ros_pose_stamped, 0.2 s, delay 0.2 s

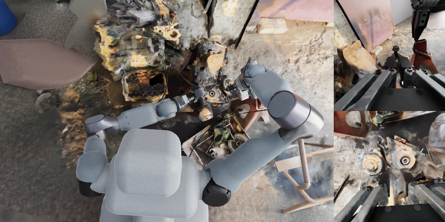R 518 -347 461, 25 15 -96, -51 86 0, 21. L 531 -266 455, 57 -81 -15, -81 -52 -28, 6. Camera -49 -39 1575, 35 1 -94, 6 -100 1
right_pose: {position: {x: 0.5184, y: -0.3472, z: 0.4612}, orientation: {x: -0.262, y: 0.953, z: 0.041, w: 0.143}}
right_gripper: {position: 0.0205}
left_pose: {position: {x: 0.5310, y: -0.2664, z: 0.4552}, orientation: {x: 0.617, y: -0.441, z: 0.615, w: 0.216}}
left_gripper: {position: 0.0057}

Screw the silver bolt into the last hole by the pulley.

right_pose: {position: {x: 0.5291, y: -0.2869, z: 0.4995}, orientation: {x: -0.428, y: 0.893, z: 0.019, w: 0.139}}
right_gripper: {position: 0.0213}
left_pose: {position: {x: 0.5377, y: -0.2713, z: 0.4534}, orientation: {x: 0.617, y: -0.442, z: 0.615, w: 0.213}}
left_gripper: {position: 0.0000}
